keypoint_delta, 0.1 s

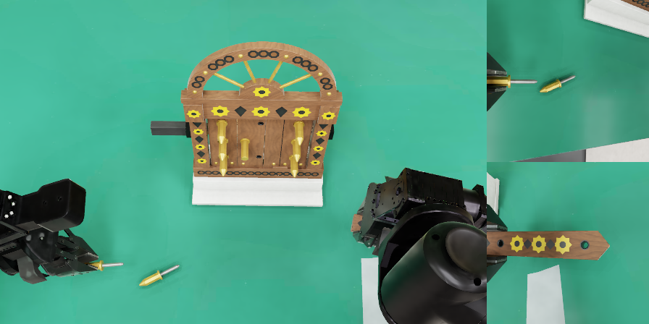R 178 765 342, -15 95 28, -22 25 -94, 25. L -222 768 285, 50 86 3, 5 0 -100, 10. Camera 832, 0 86 50, 100 0 0

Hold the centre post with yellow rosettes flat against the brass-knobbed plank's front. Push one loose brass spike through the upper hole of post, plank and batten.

R495504486492499493507490540 L500500500500500510501500490
